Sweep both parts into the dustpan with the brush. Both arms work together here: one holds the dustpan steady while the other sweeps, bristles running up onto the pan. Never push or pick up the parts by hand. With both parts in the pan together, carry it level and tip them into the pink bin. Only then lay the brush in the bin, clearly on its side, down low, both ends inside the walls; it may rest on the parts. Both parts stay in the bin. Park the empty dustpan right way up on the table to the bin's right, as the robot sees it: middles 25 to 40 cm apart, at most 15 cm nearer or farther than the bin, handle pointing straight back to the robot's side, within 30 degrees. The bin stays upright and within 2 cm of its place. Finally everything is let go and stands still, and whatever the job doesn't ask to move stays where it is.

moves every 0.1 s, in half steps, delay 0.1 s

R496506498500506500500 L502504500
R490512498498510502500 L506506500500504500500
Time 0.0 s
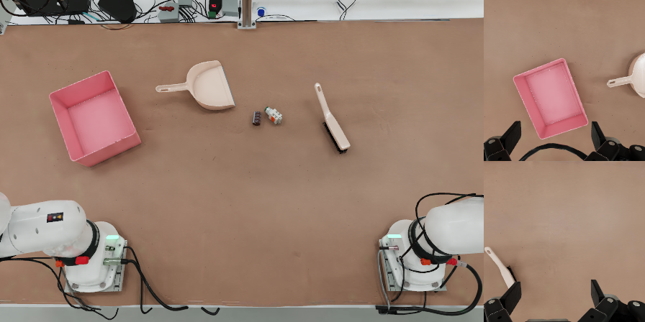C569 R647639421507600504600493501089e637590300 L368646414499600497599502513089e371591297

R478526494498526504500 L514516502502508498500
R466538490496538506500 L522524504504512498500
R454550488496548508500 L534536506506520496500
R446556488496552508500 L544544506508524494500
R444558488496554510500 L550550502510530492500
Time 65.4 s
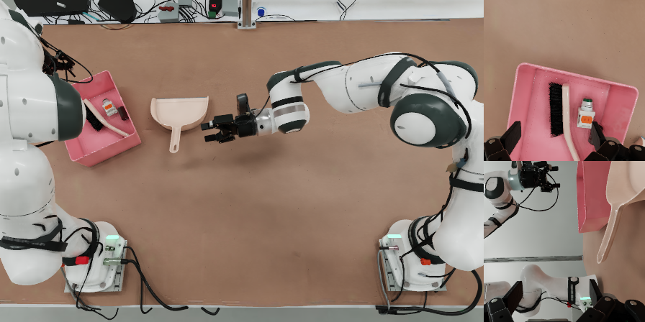C569 R461713356402500479500600500086e594624329 L339714405502600501576498565089e402604313

L494496504
L496496506
L496498506
L496500504
L494502502
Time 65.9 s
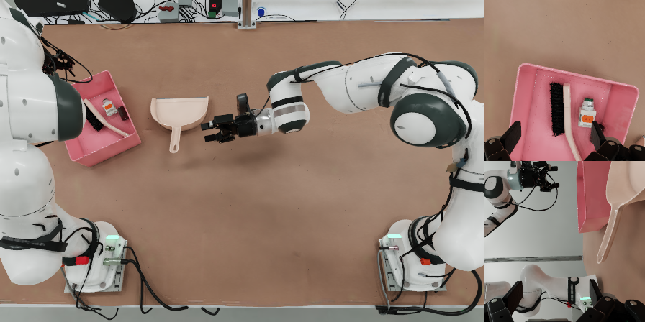C569 R461713356402500479500600500086e594624329 L339714406501600500576499565089e402604313

L494504502
L492504500
L494502500
L496502500
hold
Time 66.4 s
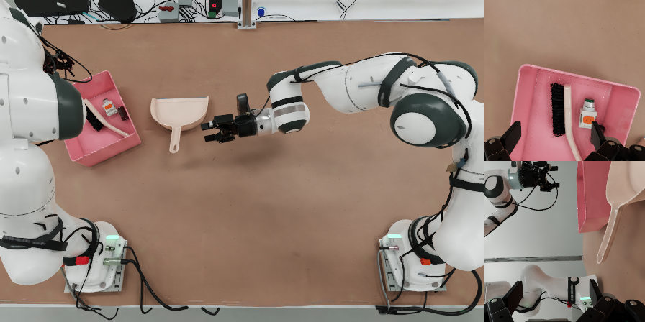C569 R461713356402500479500600500086e594624329 L338714406501600500576500565089e402604314

hold
hold
hold
hold
hold
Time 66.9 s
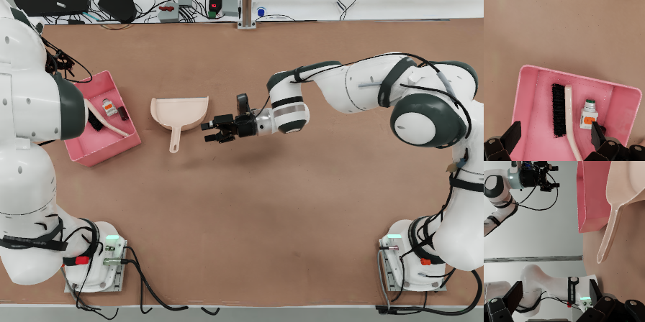C569 R461713356402500479500600500086e594624329 L338714406500600499576501565089e403604314

hold
hold
hold
hold
hold
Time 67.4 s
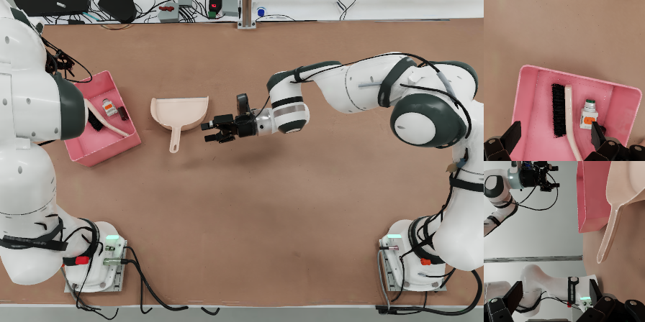C569 R461713356402500479500600500086e594624329 L338714406500600499576501565089e403604314

hold
hold
hold
hold
hold
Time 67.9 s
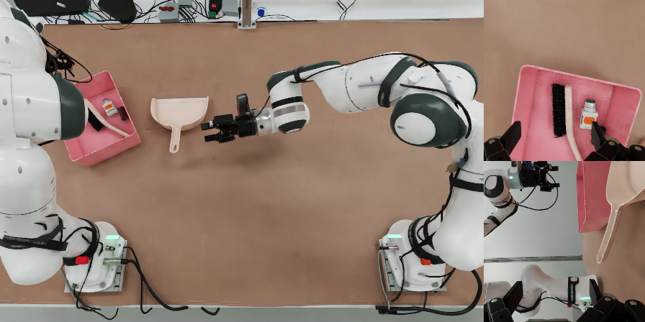C569 R461713356402500479500600500086e594624329 L338714406500600499576501565089e403604314

done
